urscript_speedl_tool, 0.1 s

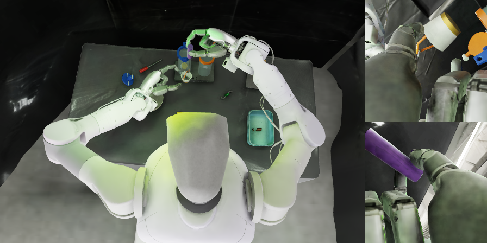R 34 845 519, -92 27 -29, 31 1 -95, 16, tips -44 -82 196, -43 -106 196, -25 -78 96, -5 -81 91, 14 -87 81. L -8 1074 518, 96 24 17, -17 0 98, 58, tips -53 62 199, -52 130 199, -26 76 99, -5 79 94, 13 84 83. Camera 1285, 1 96 29, 100 -1 0

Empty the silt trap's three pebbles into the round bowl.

speedl(in_tool([0.000, 0.000, 0.000, 0.00, 0.00, 0.00]), a=5) # right
rq_move(255) # right
set_thumb([0.000, 0.000, 0.000]) # right
set_index([0.000, 0.000, 0.000]) # right
set_middle([0.000, 0.000, 0.000]) # right
set_ring([0.000, 0.000, 0.000]) # right
set_little([0.000, 0.000, 0.000]) # right
speedl(in_tool([-0.006, 0.001, 0.111, 0.00, 0.00, 0.00]), a=5) # left
rq_move(94) # left
set_thumb([0.000, 0.000, 0.000]) # left
set_index([0.000, 0.000, 0.000]) # left
set_middle([0.000, 0.000, 0.000]) # left
set_ring([0.000, 0.000, 0.000]) # left
set_little([0.000, 0.000, 0.000]) # left
